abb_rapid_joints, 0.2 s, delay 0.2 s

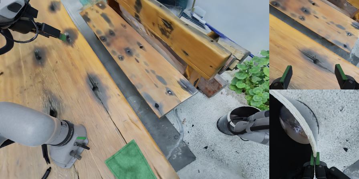R joints 3 97 -1 -82 1 182 92, 486 -459 269, 4 -1 -100, -100 -4 -4, 5. L joints 4 -62 6 -159 2 124 11, 345 526 1078, 45 -1 -89, -2 -100 0, 91. Camera 76 -6 1404, 36 33 -87, 38 -91 -19
T_ROB_R: MoveAbsJ [3.0,97.1,-0.8,-82.4,1.2,181.5,91.9], vmax, fine, tool0;
T_ROB_R: g_MoveTo 5.4;
T_ROB_L: MoveAbsJ [3.8,-62.3,5.9,-159.4,1.5,123.8,10.9], vmax, fine, tool0;
T_ROB_L: g_MoveTo 90.8;

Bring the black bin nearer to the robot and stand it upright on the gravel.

T_ROB_R: MoveAbsJ [3.2,96.4,-0.8,-82.9,1.3,181.8,92.0], vmax, fine, tool0;
T_ROB_R: g_MoveTo 0.0;
